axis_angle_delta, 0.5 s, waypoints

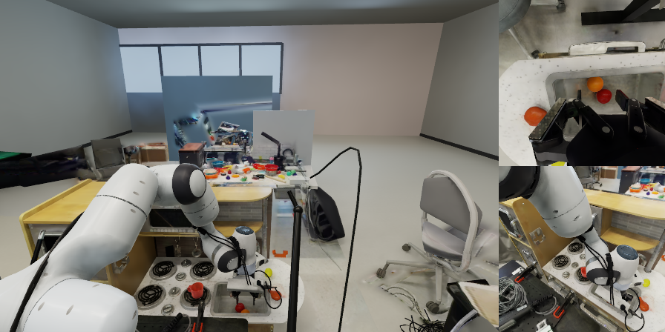R 522 -252 32, 0 0 -100, 0 100 0, 65. Camera -281 -329 884, 95 7 -30, 8 -100 0

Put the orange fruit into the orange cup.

position: 0.5 0.2 -7.7; rotation: -0.69 0.54 0.49 0.2; gripper: 6.5
